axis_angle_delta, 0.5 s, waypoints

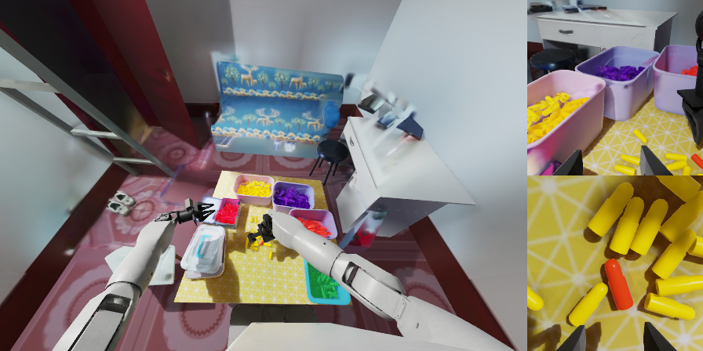R 469 54 71, -9 15 -99, 88 47 -1, 34. L 554 317 254, 37 -92 -9, -93 -37 -1, 34. Base. Camera 159 61 1003, 63 0 -78, 0 -100 0

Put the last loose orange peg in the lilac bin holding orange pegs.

right position: -0.7 0.5 -1.0; rotation: 0.96 -0.05 0.26 0.5; gripper: 3.6
left position: 0.0 0.0 0.0; rotation: 0.46 -0.44 0.77 0.1; gripper: 3.5
base: 0.0 0.0 0.0
